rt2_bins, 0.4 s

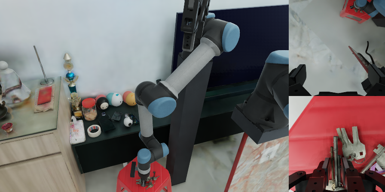R 367 -25 25, 0 0 -100, -35 -94 0, 16. L 334 249 1057, 1 1 -100, -66 -75 -1, 85. Camera 562 623 1212, -24 -77 -59, -96 29 0

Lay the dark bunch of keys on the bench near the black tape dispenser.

0 128 128 129 128 128 128 255 128 128 128 128 128 128 0
